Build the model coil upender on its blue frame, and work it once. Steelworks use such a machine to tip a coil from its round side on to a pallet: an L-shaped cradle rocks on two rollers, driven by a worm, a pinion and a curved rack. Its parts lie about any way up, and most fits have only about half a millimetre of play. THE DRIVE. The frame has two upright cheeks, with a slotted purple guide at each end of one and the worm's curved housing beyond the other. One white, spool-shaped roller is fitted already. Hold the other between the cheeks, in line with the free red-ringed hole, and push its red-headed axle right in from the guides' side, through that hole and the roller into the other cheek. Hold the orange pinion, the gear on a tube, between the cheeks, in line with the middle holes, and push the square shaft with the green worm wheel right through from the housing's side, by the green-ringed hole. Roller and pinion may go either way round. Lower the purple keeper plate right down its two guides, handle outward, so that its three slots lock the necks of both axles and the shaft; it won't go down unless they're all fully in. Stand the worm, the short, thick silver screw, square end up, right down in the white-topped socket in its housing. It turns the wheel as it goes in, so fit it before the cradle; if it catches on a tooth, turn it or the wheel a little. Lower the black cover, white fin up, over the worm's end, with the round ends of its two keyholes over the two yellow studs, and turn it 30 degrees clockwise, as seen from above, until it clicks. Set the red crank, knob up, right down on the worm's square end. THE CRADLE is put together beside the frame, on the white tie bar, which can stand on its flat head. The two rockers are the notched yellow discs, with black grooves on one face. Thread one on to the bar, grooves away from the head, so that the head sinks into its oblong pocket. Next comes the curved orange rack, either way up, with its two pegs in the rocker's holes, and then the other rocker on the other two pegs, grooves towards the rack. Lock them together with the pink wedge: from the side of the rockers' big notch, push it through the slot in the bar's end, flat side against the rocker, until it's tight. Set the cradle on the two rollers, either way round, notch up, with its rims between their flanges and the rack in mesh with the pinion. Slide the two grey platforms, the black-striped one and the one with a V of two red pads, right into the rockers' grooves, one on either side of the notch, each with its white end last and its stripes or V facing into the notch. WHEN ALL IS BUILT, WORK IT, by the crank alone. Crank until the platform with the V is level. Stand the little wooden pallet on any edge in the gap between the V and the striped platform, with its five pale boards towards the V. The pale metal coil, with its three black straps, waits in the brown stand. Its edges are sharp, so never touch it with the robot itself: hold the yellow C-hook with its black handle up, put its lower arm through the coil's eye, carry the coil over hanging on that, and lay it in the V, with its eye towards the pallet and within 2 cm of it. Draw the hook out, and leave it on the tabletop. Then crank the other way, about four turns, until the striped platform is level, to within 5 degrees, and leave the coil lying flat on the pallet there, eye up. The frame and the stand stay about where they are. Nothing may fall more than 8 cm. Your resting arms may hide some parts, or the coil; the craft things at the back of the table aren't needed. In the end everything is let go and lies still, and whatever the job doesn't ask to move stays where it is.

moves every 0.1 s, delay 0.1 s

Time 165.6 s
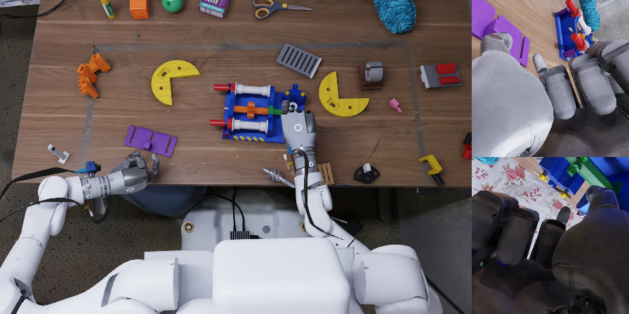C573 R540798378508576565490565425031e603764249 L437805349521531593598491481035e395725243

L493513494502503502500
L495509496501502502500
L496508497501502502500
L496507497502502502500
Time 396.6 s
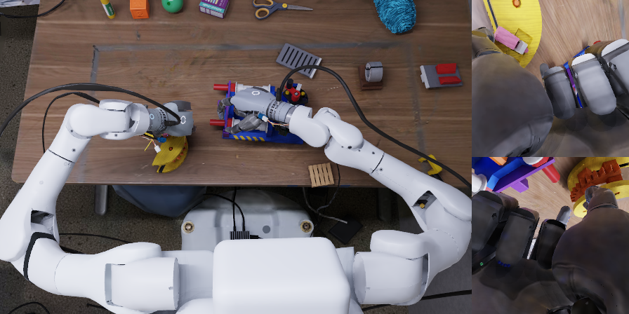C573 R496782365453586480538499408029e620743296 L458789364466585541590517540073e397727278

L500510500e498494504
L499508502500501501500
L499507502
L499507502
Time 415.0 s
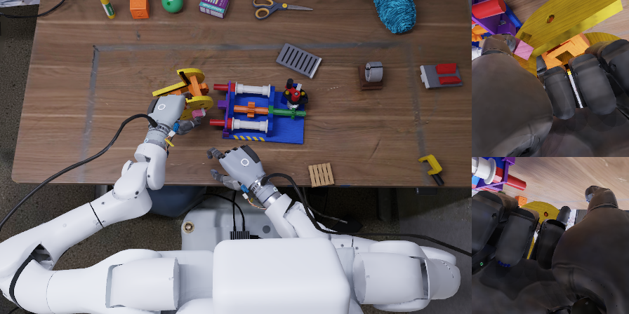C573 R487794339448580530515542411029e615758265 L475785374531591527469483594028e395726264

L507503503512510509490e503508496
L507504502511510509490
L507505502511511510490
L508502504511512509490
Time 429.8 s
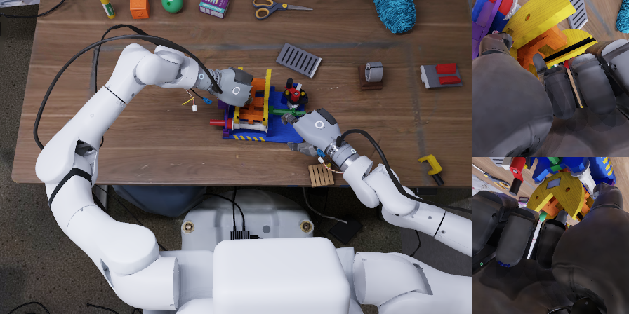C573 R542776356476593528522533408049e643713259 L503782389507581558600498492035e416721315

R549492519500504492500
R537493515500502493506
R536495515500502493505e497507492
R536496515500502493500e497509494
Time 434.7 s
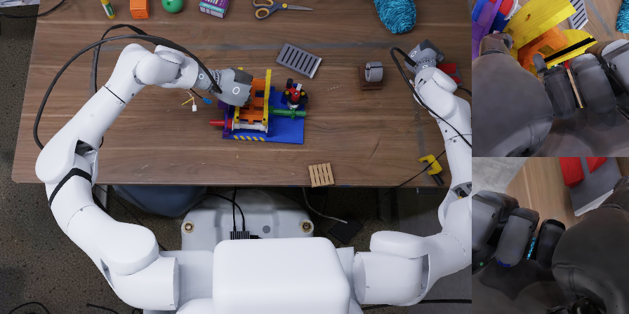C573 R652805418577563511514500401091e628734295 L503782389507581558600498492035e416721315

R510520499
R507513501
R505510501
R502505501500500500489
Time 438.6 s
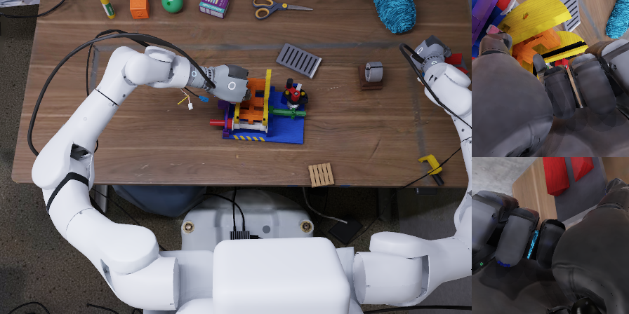C573 R650792413575564514519498402076e634727290 L502779388511583554599487500035e414722312

R484467488500495501490 L498494500494494492500e493499494
R492477493 L498497501497495495500e494497496
R491480492499497500490 L498498500497496496500
R484477488498495501490 L500496498495495493500
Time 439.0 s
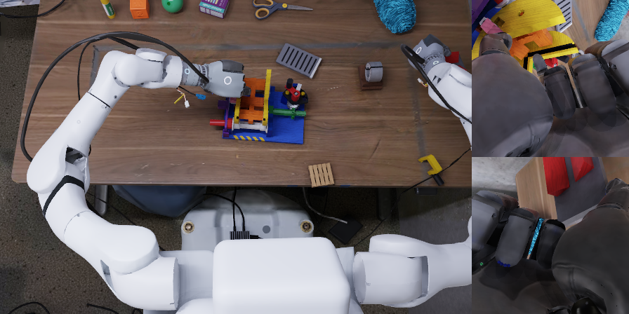C573 R645784410574565517524498403076e637722285 L502776389515585551597479507035e412722310

R481468489500494501490e505493488 L499495500494494492500
R490478493500497500490e500504493 L497498500496496495500
R487481493500497501490 L498497500497496495500
R481477489499495501490 L500495499495494493500
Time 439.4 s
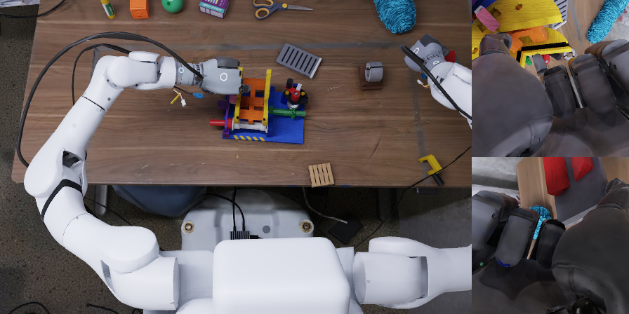C573 R638775404571567520531495405076e639719282 L502774388521586546594469515035e410723308

R478471487499493501490 L499495500495493492500
R489480493500496500490e498507496 L499498500497496495500
R488482492500496500490e496514498 L498498499496497495500
R477480489499494503490 L500494499495495493500
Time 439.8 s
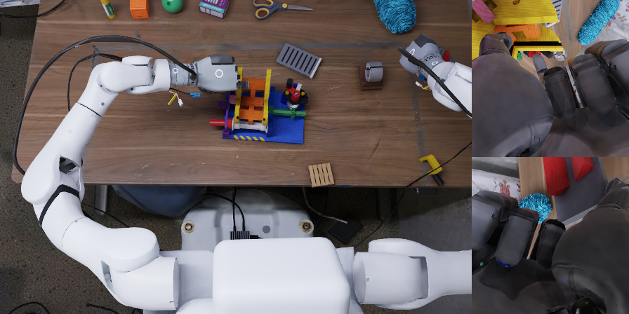C573 R631768399569569523537493408076e640718280 L502771388526587543589462524035e409724305

R474473488500493502490 L498494500495493492500
R488481493500496500490e499505500 L499498499497496495500
R486484492500496500490e497508501 L499499498496497496500
R477481490500494502490 L500494498495495493500
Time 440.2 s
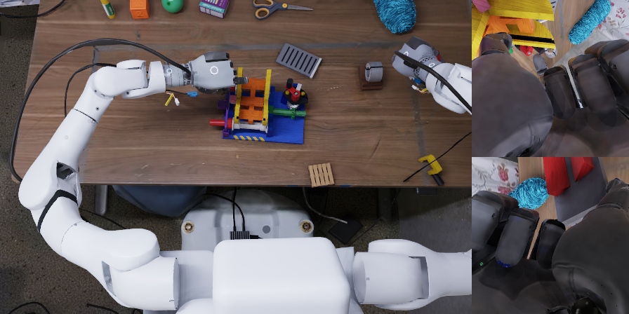C573 R623762394565571527544492411076e640720279 L502769388531586539583455532035e407725302

R472477488499492503490 L499494500495493492500
R486485492499496501490 L499499499496496495500
R486486493500496500490e498505503 L500499498496497495500
R477484488499493501490e498505503 L500495499495495493500
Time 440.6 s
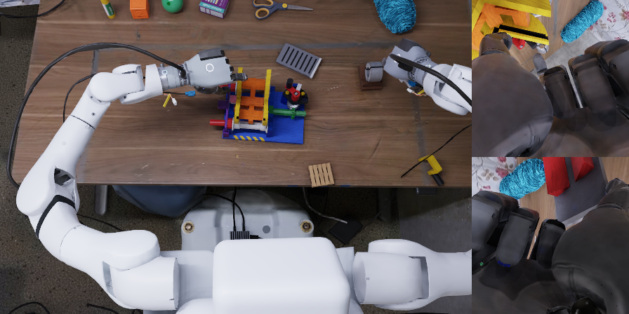C573 R614756389561573530551492415076e640719279 L502766388537585537576450541035e406727299

R469480488500491503490 L499494499495494492500
R484485494501496501490 L499498498497496496500
R484488492500496500490 L499498498496496495500
R475487488498493501490 L501494498495495493500
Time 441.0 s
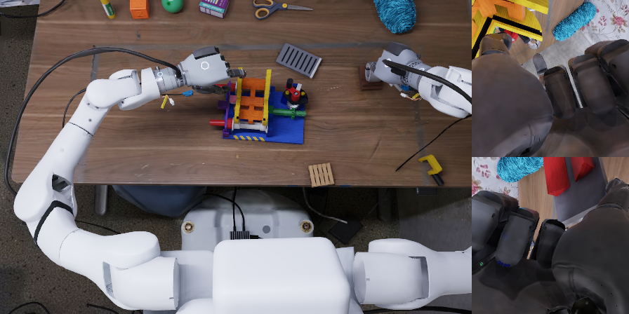C573 R605752385556576534559492420076e640719279 L501764387542584534568445549035e405728296

R470484487498491502490 L500495498495494492500
R484490493500495501490 L500498497497497495500
R483492492500495500490e500499503 L500501498
R474490488498493501490 L500500499
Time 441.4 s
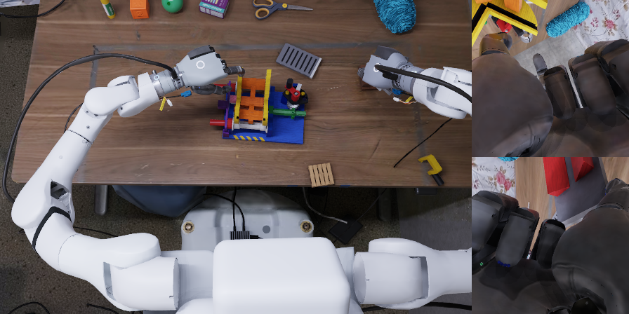C573 R596748380551578536566492425076e640716280 L501762387547582533561443555035e403729292

R467488486498491502490
R483492492500495501490
R482492492500495501490
R474490488498493502490
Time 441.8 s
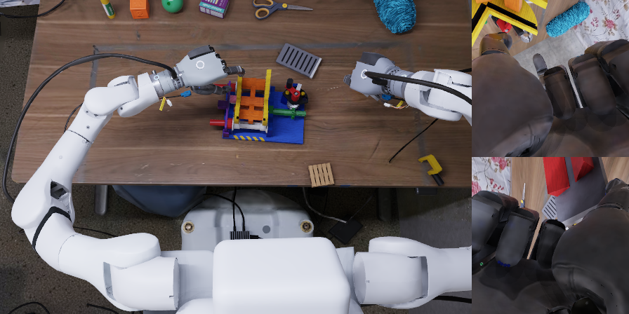C573 R585745375545580539573492432076e641714281 L501762387547582533561443555035e403729292

R469489486498491502490
R482492493500495501490e499500507
R481493492499495501490e498501508
R472492488498493502490
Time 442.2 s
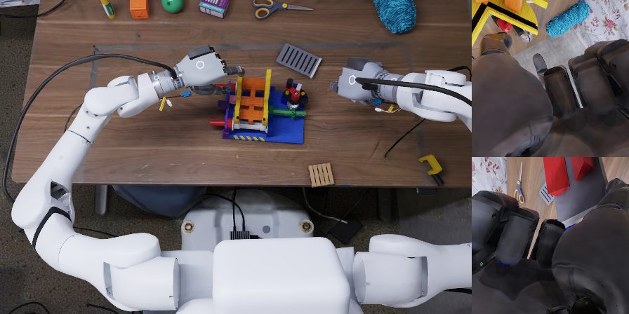C573 R577742370541582541578492438076e641712283 L501762387548582533561443555035e403729292

R467490487499491503490
R481493492500495501490
R480494492499494501490
R472495488498492502490
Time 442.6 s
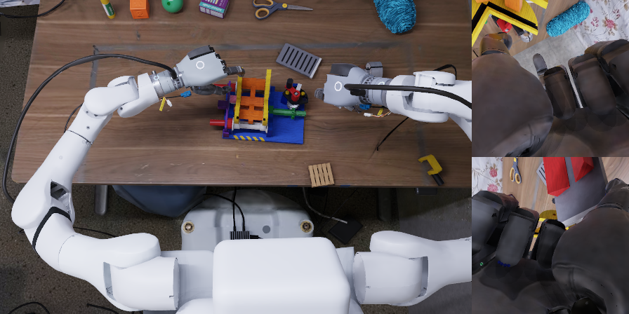C573 R567739365534584542584493446076e640711287 L501762387548582533560443555035e403729292

R466494486498491503490
R479495492499495502490
R479498492499494501490
R472500489498492502490
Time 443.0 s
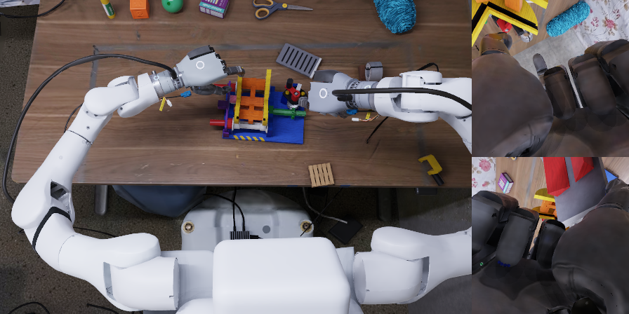C573 R556738360527586543589494455076e638711292 L501762387548582533560443555035e403729292

R464500486498491503490
R478499492499495502490e498494509
R478502492499494502490e498493508
R475506491499493501490
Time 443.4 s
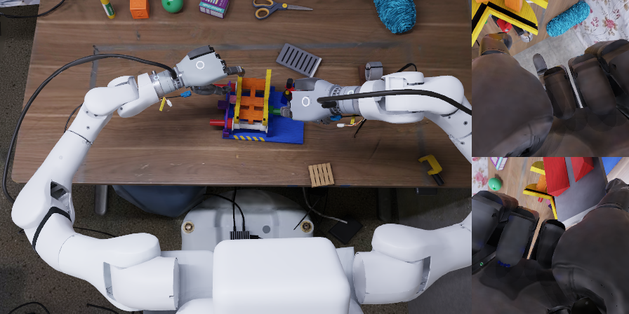C573 R545739355520588543593496464076e636712298 L501762387548582533560443555035e403729292

R466508487497491503490
R478505492498494502490
R480508494499494501490e496499509
R475513493499493502490e493502512
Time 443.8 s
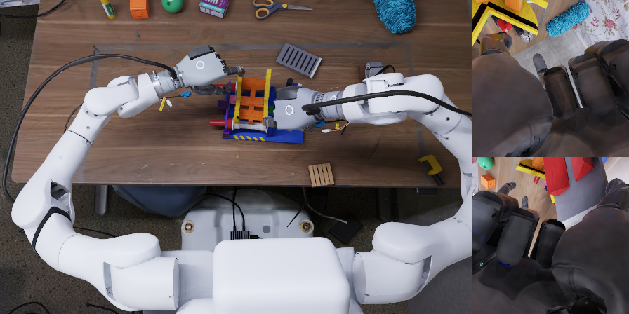C573 R536741351514590541596497473076e633714303 L501762387548582533560443555035e403729292

R470516488497492502490
R480510492498494502490
R482512495499495502490
R480517496499495502490
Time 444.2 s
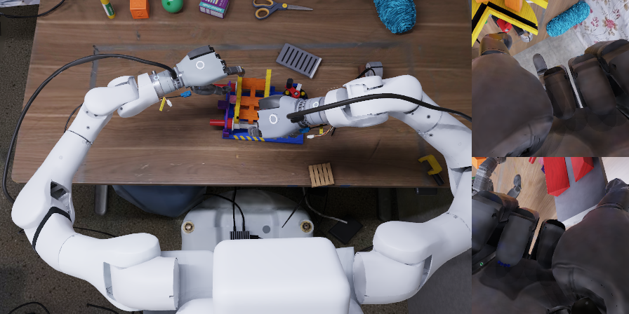C573 R527746348509591541598499482076e629717307 L501762387548582533560443555035e403729292

R478518491497494502490
R482515493498495501490e491507508
R489508496499497501490e496502505
R492507497499497501490
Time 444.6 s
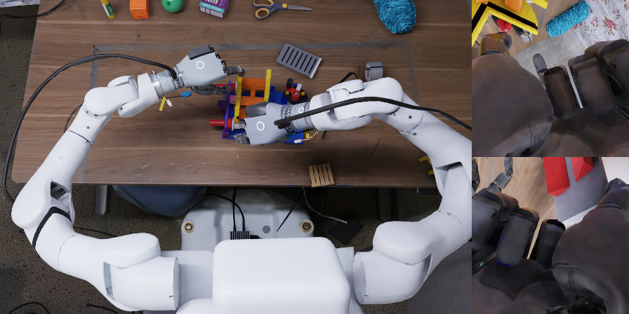C573 R519753346504592540599501488076e624722310 L501762387548582533560443555035e403729292

R492507499
R492508498499498501490
R493507497
R495506498499498501490
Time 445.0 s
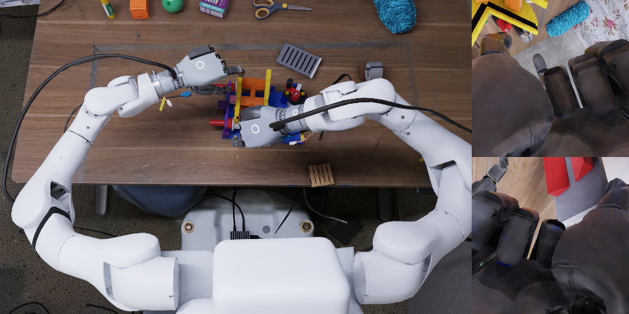C573 R516756346502592539600502491076e622724311 L501762387548582533560443555035e403729292

R495505498
R495505499499498500490
R494505498
R497503499
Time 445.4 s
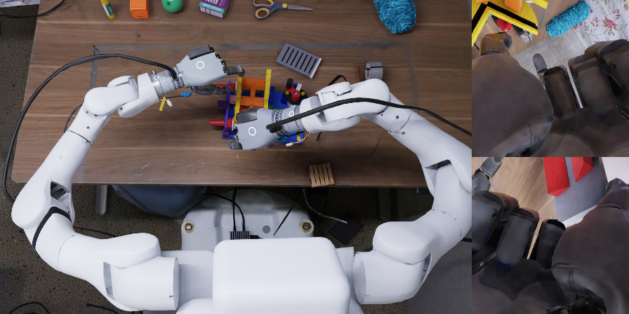C573 R514758345501592538600502493076e621726312 L501762387548582533560443555035e403729292

hold
hold
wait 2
R499501501501499500490
R498503501
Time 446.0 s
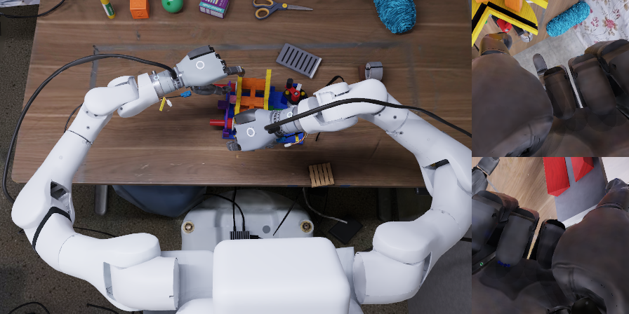C573 R513759345501592538600502494076e620727312 L501762387548582533560443555035e403729292

R498502500
hold
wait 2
R499500498500499500490
R499501498
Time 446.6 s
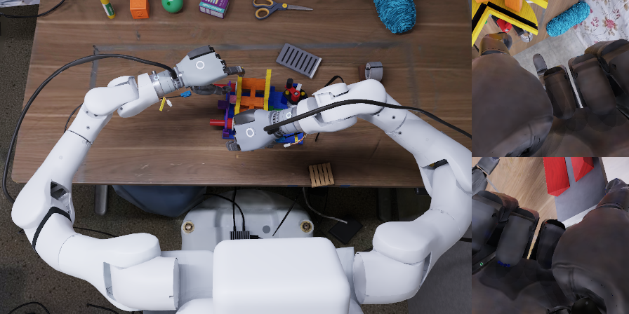C573 R513760345500592539600502495076e620727312 L501762387548582533560443555035e403729292

hold
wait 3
R500501501
R500502503
R500503504
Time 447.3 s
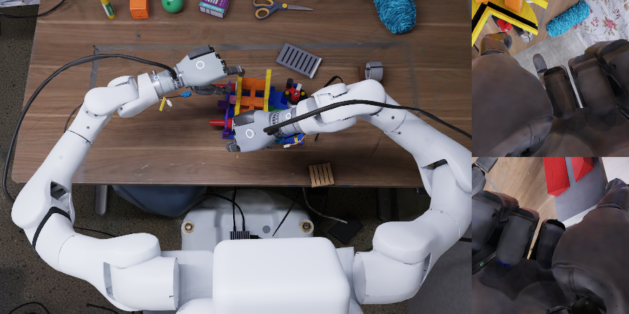C573 R513760345500592539600502495076e619727312 L501762387548582533560443555035e403729292

R501503504
R501503504
R501503505
R500503504
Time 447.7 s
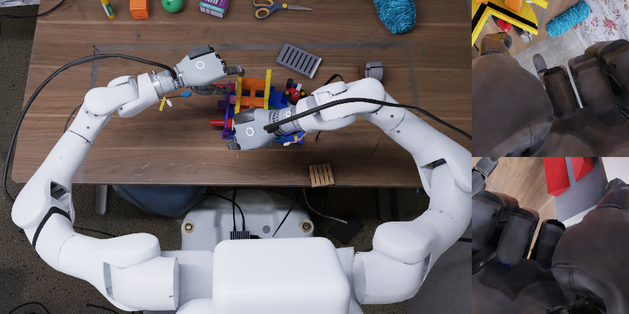C573 R513761346500592539600502496076e619728312 L501762387548582533560443555035e403729292

R500503504500500499490
R501503504
R501503506
R501503507
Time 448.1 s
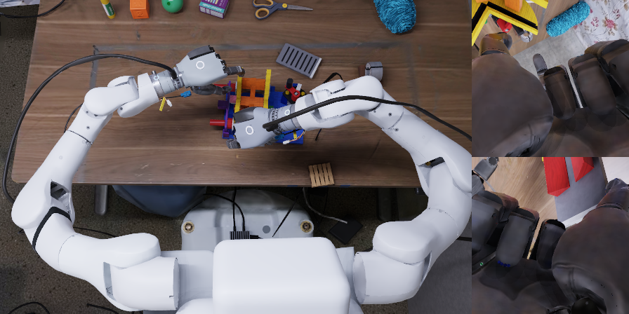C573 R513763348501592539600501496076e618728313 L501762387548582533560443555035e403729292

R501503506
R501502503
hold
hold
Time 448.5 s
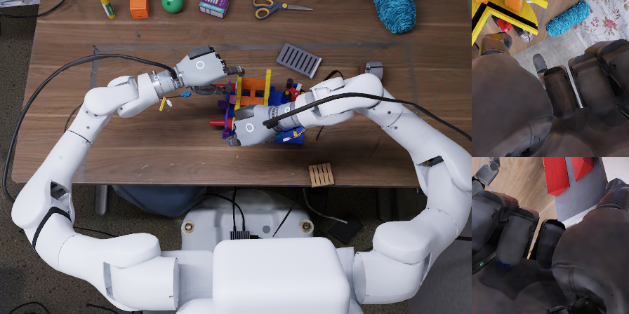C573 R513764349501592539600501496076e617728313 L501762387548582533560443555035e403729292

hold
R501506508
R501512515
R502514518
R502513517
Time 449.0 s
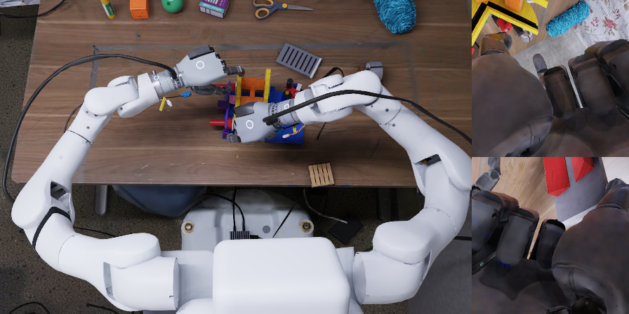C573 R513767353501592539600501496076e616729314 L501762387548582533560443555035e403729292

R502514518
R502513517
R501508510
R501506509
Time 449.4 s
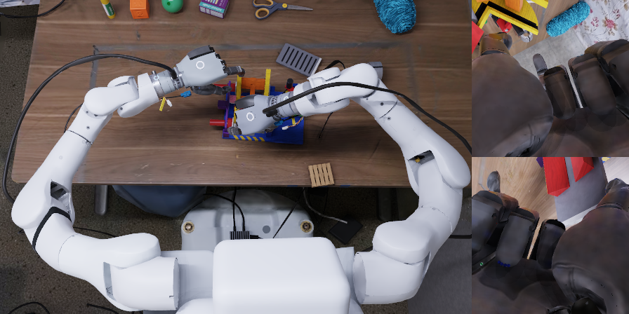C573 R514772360501592539600501496076e613731315 L501762387548582533560443555035e403729292

R501507510e501495503
R501507510e502493503
R502505508501501500490
R502506509
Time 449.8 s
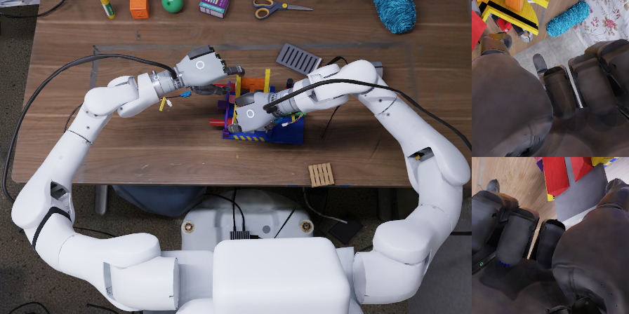C573 R514774363500592539600501496076e613730316 L501762387548582533560443555035e403729292

R501504508
R501502506e502493503
R501502505e503491504
R502503507
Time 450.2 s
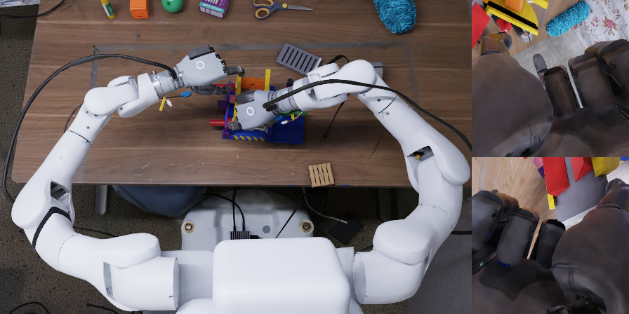C573 R514776365500592540600502496076e613730317 L501762387548582533560443555035e403729292

R502502506
R501500503
R501500502
R501500502
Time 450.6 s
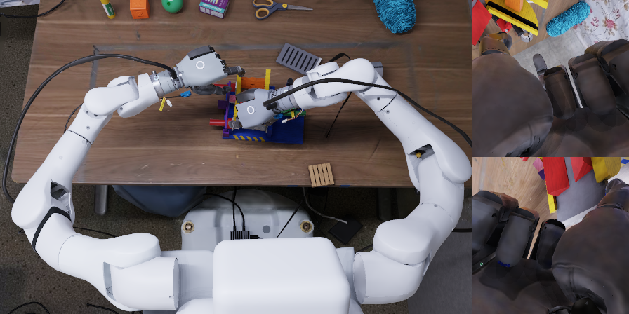C573 R514777366500592539600502496076e613729317 L501762387548582533560443555035e403729292

R501500502
R501500502
R501500502
R501500502
R501500502
R501500502
R501500502
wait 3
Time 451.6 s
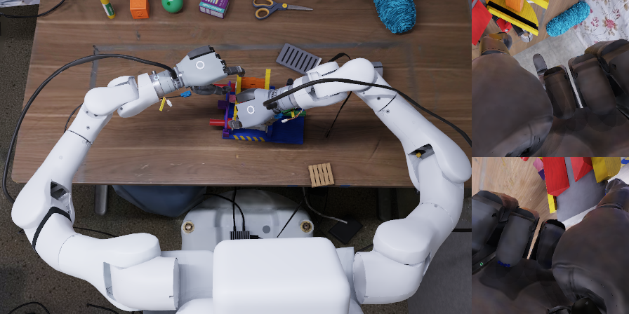C573 R514777366500592539600502496076e613729317 L501762387548582533560443555035e403729292

hold
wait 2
R500500501500500499514
R500500501500500499505
hold
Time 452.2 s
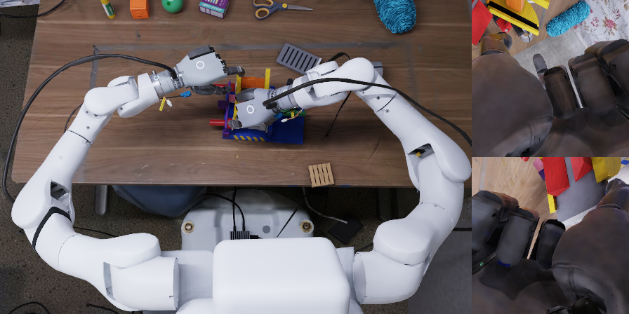C573 R514777366501592540600501496076e613728318 L501762387548582533560442555035e403729292

hold
R499500497
R499500497
R499500497500500501514
